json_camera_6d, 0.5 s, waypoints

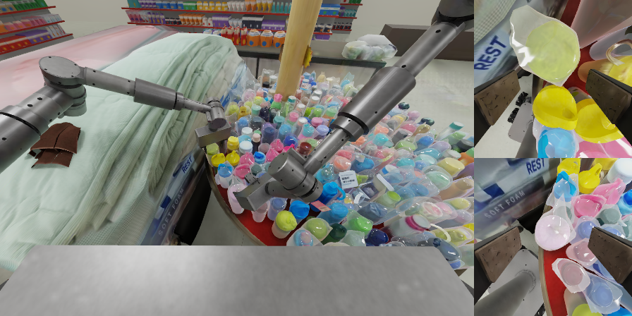R 31 111 592, -38 16 91, 78 -48 41, 78. L -120 -52 822, -13 46 88, 88 -35 31, 78. Base. Head 0 49. Camera 751, 0 -66 -75
{"right": {"position": [0.031, 0.111, 0.592], "rotation": [-0.503, -0.862, -0.056, 0.775, -0.479, 0.411], "gripper": 0.078}, "left": {"position": [-0.120, -0.052, 0.822], "rotation": [-0.448, -0.816, 0.366, 0.885, -0.345, 0.313], "gripper": 0.078}, "base": [0.000, 0.000, 0.000], "head": [0.001, 0.849]}

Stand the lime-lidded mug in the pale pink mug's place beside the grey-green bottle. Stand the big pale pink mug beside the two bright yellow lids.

{"right": {"position": [0.024, 0.128, 0.610], "rotation": [-0.495, -0.867, -0.060, 0.775, -0.472, 0.420], "gripper": 0.078}, "left": {"position": [-0.120, -0.052, 0.822], "rotation": [-0.447, -0.815, 0.368, 0.885, -0.344, 0.314], "gripper": 0.078}, "base": [0.000, 0.000, -0.001], "head": [0.001, 0.848]}
